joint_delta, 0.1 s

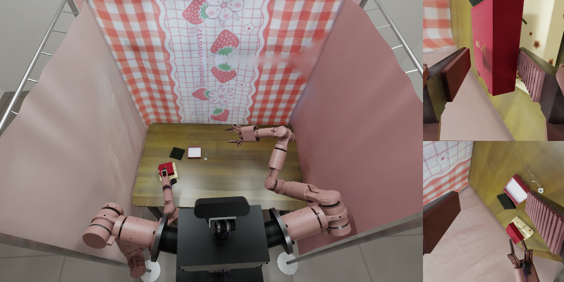R joints -53 108 130 -93 27 102 49, 542 -91 209, 36 72 -59, -65 -26 -71, 64. L joints -63 -111 149 -115 83 81 25, 388 292 68, 81 20 -55, -53 -13 -84, 47. Camera -191 27 1330, 53 -1 -85, -5 -100 -1

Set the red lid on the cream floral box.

R499503496498498498500501 L528496515500526492492501
